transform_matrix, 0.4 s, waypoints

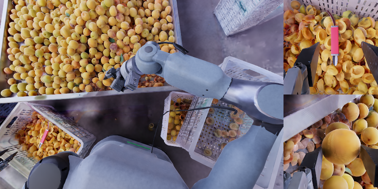R 339 245 498, -22 63 -75, 9 78 62, 45. L -152 638 402, 54 0 -84, 1 -100 0, 50. Camera 209 29 1146, 17 5 -98, 29 -96 0
right matrix: -0.971 0.090 -0.223 0.339 -0.072 0.776 0.626 0.245 0.230 0.624 -0.747 0.498; gripper: 0.045
left matrix: 0.840 0.006 0.543 -0.152 0.007 -1.000 0.000 0.638 0.543 0.004 -0.840 0.402; gripper: 0.050

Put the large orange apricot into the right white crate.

right matrix: -0.973 0.087 -0.214 0.344 -0.070 0.772 0.632 0.238 0.220 0.630 -0.745 0.529; gripper: 0.040
